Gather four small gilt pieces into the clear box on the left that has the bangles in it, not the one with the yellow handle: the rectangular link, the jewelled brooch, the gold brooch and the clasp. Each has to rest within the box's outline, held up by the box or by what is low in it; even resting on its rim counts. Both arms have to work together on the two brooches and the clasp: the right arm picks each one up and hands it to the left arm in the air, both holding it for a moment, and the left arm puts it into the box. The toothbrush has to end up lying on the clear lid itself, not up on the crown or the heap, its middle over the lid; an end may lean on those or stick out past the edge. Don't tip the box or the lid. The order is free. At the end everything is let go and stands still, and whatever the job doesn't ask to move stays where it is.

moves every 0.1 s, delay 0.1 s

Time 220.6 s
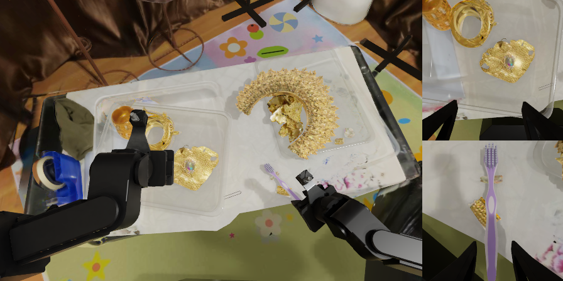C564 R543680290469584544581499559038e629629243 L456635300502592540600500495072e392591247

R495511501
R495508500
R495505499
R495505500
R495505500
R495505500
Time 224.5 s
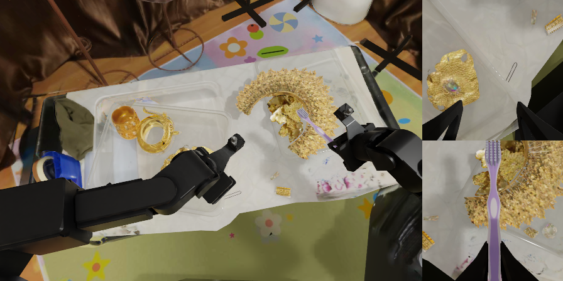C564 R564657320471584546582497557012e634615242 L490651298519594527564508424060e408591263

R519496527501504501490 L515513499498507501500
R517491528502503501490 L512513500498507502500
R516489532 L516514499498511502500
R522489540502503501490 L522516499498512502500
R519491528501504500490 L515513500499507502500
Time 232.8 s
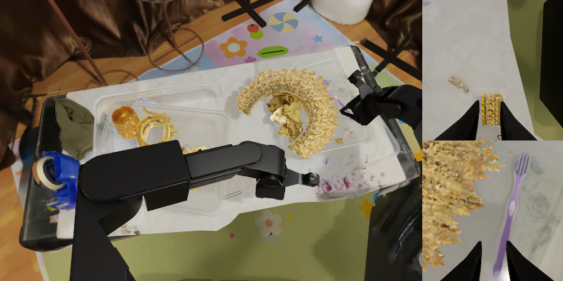C564 R587677356468585543577497563027e611615263 L524675297516599500485502401023e445600280

R506494492500491497500 L477476503501496498490e470494491
R508493492500491496500 L471474505501494497490
R511493496500495497500 L476480506502496498490
R511494495500495497500 L480477505502497498490
R511495493499493497500 L476475504502496498490
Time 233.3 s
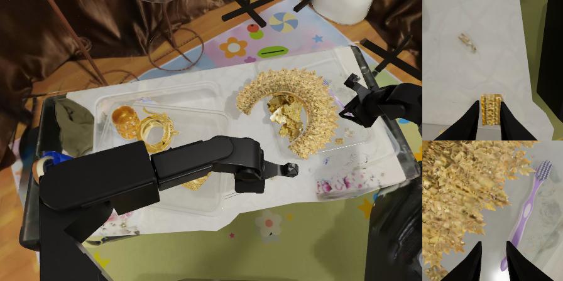C564 R585676352465586536566496575027e611613263 L513669299516599501492502400023e434597277

R509494492500491497500 L469472506502494498490
R511494497500495497500 L477477507502495498490
R506494495500494498500 L479479506503496498490
R506495494500493497500 L475479504502496498490
R504494492499491497500 L467475506502494498490
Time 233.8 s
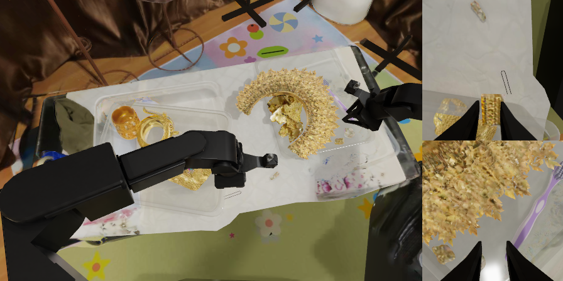C564 R586675347463589529553495584027e610610264 L500663301517599502500502400023e423593272

R504494496500494498500 L475479508503495499490
R503494498500494497500 L478483505502496498490
R499495494500490497500 L474486504502496498490
R498493494500490497500 L465485506502494498490
R500493496500494498500 L473485507503495499490
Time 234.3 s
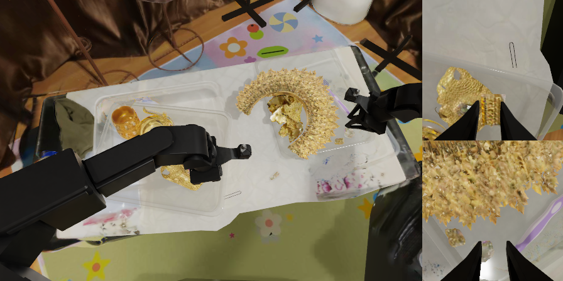C564 R586675343463591521538494592027e609607265 L486659303517599504510502401023e412591266

R499495496500493498500 L476489507503495498490
R497496493499490498500 L472492507502495498490
R496493493499489497500 L462494508502493499490
R498492498500493498500 L471494509502494499490
R498493496500493498500 L473498508502495499490
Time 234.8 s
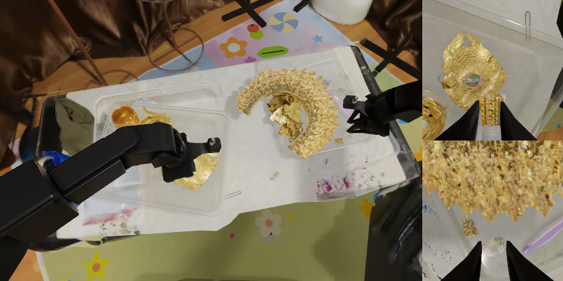C564 R585674338464592513523495597027e607603267 L471658305517598506519502402023e403590258

R498495493500491497500 L471502508502494499490
R497495491500489497500 L462504508502492499490
R496493494500491499500 L470504506501494499490
R497495495500492498500 L472507505500495500490
R497498493500490497500 L470509506501495499490
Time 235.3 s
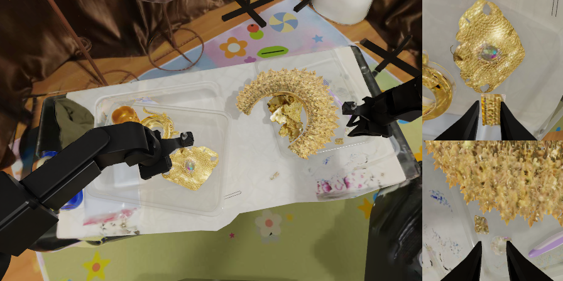C564 R585674335466594506509496600027e605600267 L457660309518598509528504404023e396591252

R491499490499487498500e493487503 L463511507501492499490
R492497493500491498500e493487503 L469508504500493500490
R495502498501495496500 L473507505500495500490
R494507499500497499500 L475507506501496499490
R496512498 L470508505501494500490
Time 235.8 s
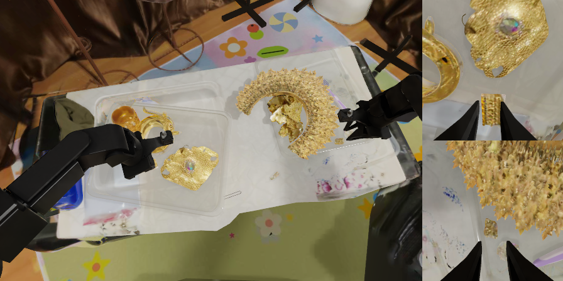C564 R583675332469595502496497600027e603597268 L445664312518598511535504406023e393593249

R494509499 L473507504501494500490
R495510498500499501500 L481504503501496500490
R497508498 L485503503
R498504498e494497502 L487502502500498500490
R498502498e494495503 L488501503e496506495
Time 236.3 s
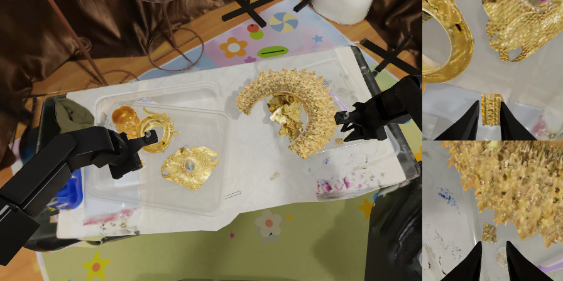C564 R581678332468595502496496600027e602598269 L436668313517598512541504409023e391594246

R501502498499498497500 L489501502501498499490e496506495
R498494503 L491500503502497499490
R497494503 L490497503
R498496501 L491498503
R500498501 L493498503
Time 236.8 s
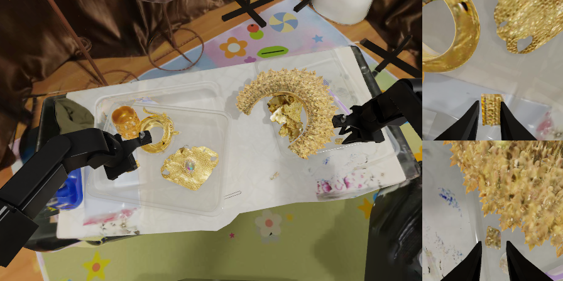C564 R581679332470595500494498600027e600597270 L432670314517598512543504410023e390596245

L495498502
R502499500 L497497501
L498497501
L498497501
L499497501
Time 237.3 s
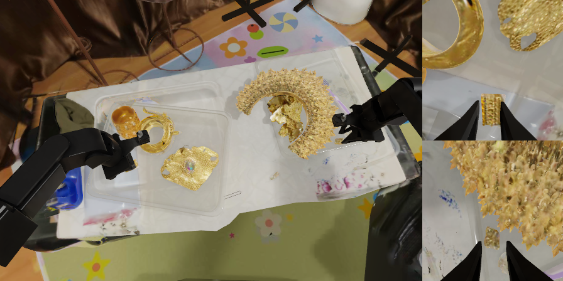C564 R581679332469595501494497600027e600597270 L430670314517598512544504410023e390596245

L499498501
hold
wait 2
R501502500500506501500 L500511500498499500490
R501503501499510501500 L500519500497498501490
R505505499499509501500 L501519500497499501490
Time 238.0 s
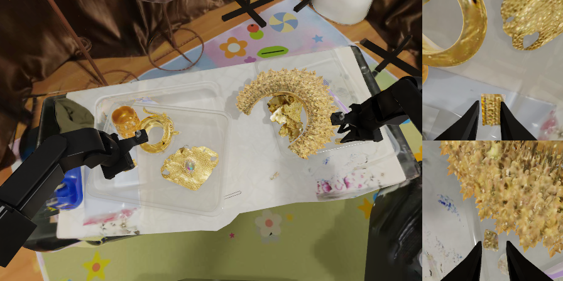C564 R580677333469595502498497600027e601597269 L429671314517598512545504411023e390596245

R505509498499505501500 L505515501498500501490
R506511497 L506514501498501501490
R503510497 L505515500
R502508498 L504513500498500501490
R502508498e495500502 L504510500
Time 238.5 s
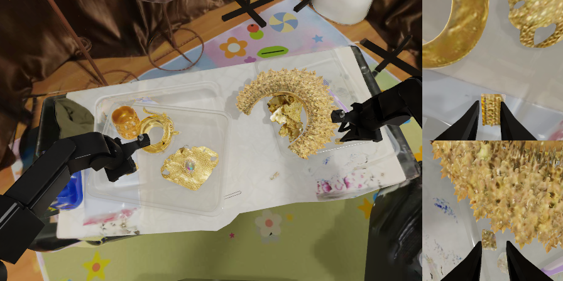C564 R580678333468595504503497600027e603598269 L428678314515598510547502412023e391599247

R502508498e495499502 L505507500498501501490
R506508497498501497500 L505508500
R500505500 L506508501498501500490
R499506500 L505510500
R499507500 L505508500498501500490
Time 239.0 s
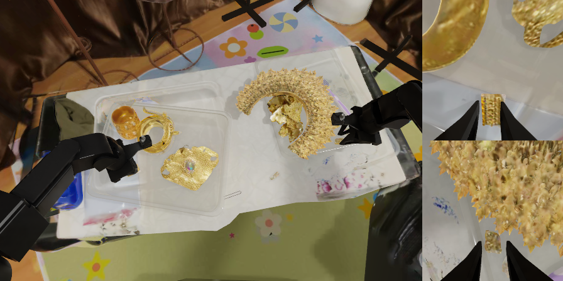C564 R581680332468595503505498600027e602598269 L428681314514599508547500412023e392600248

R497505500 L505505500
R498504500 L505503501
R499504500 L505502501
R499504500 L505502500
R499504500 L506502500
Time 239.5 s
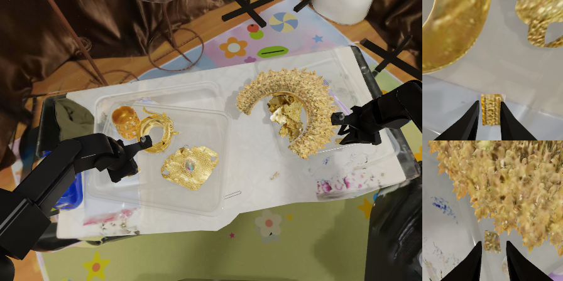C564 R580680332468595503505498600027e602598269 L428682314514599507547500412023e393601249

R499502500 L505501500
R500502500 L503501500
R500502499
R500502499
R499502499
R500502499
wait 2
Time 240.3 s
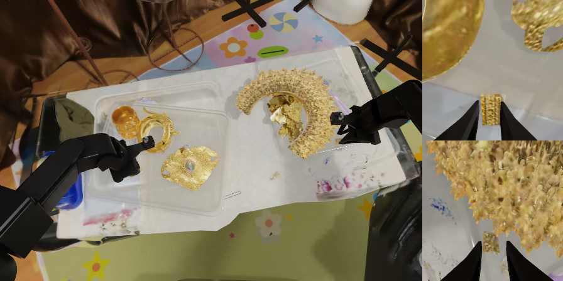C564 R580681332468595503505498600027e601599269 L429683314514599507546500411023e394601250

hold
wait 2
R499500498499494499500
R498501496499489499500
R496498498499493500500
R499498498
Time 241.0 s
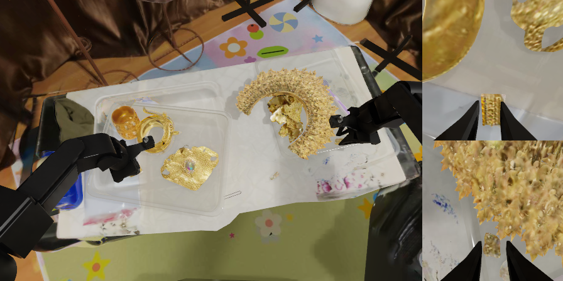C564 R580682332469595500497499600027e599598271 L429683314514599507546500411023e394601250

R500499498
R499500499
R499503499
R498505499499500499500e491500503
R498505498e491500503
R501502499
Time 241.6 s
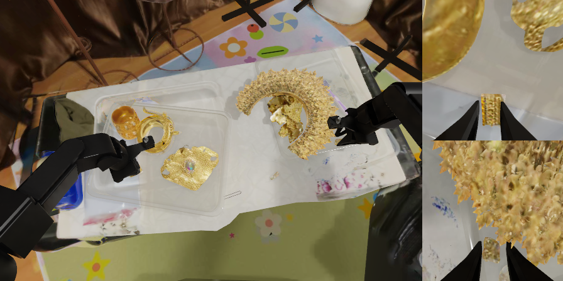C564 R579683332468595500496499600027e597598271 L429683314514599507546500411023e394601250

hold
hold
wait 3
R501500501
R500500501500500500480 L500500500500499500515
R500500501500501500480 L500500500500500501515
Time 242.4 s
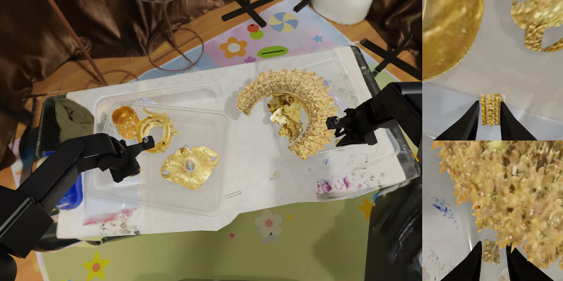C564 R579683331469595498495500600022e595598272 L429683314514599507546500411024e394601250

R500500501500501501489 L500500499500500500512
R499500501500500501490
R500500501500500501490
hold
hold
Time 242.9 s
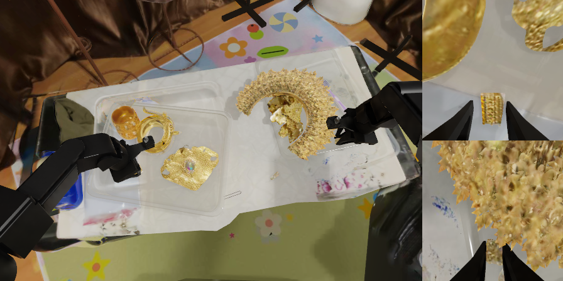C564 R579683332469595498496500600017e595598272 L429683314513599507547500412036e393601250

R502494502501500500490 L500488500502501499500
R503488503502500501490 L501477501505502498500
R502475503503499504490 L511470501510506495500
R502466500503499507490 L518463505514509493500
R495459498503500514490 L527468503514512492500
